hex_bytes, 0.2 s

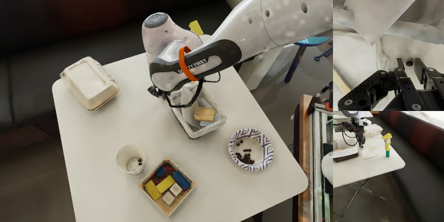R -12 735 439, 6 100 -7, -78 1 -63, 23. Camera 755, -1 89 45, 100 1 0

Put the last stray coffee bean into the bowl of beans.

8097FD821800800800BE5
